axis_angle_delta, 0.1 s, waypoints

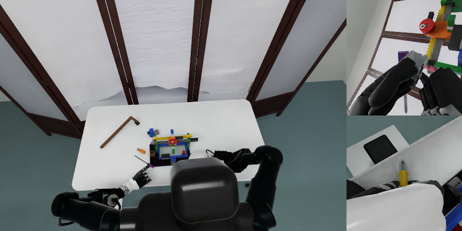R 308 -56 27, -41 38 -83, 55 83 11, 13, tips -18 143 184, -14 176 188, -25 143 149, -46 148 144, -68 151 138. L 317 162 115, 67 -48 57, 49 -29 -82, 15, tips 45 122 189, 45 178 194, 49 130 149, 69 134 140, 89 138 129. Camera -104 41 1182, 57 -2 -82, -4 -100 -1

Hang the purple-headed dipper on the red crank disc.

right position: 0.1 -0.1 0.0; rotation: 0.16 -0.41 0.90 0.4; gripper: 0.0; thumb: 0.0 0.0 0.0; index: 0.0 0.0 0.0
left position: -0.1 -0.9 -0.1; rotation: -0.84 0.46 0.27 9.5; gripper: 0.0; thumb: 0.0 -0.1 0.0; index: 0.0 0.0 0.0; middle: 0.0 0.0 0.0
